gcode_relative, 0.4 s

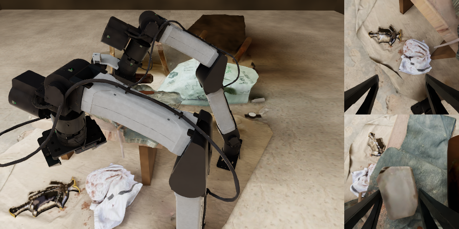R 367 -21 329, 50 17 -85, 46 -88 10, 62. L 315 231 301, 37 -23 -90, -51 -86 1, 79. Camera -65 539 704, 32 -76 -56, -92 -38 -1

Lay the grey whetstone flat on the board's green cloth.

T1 G91 G1 X4.4 Y0.9 Z-24.5 A-2.8 B3.7 C0.3 S31.7
T2 G91 G1 X0.0 Y0.0 Z0.0 A0.0 B0.0 C0.0 S80.4
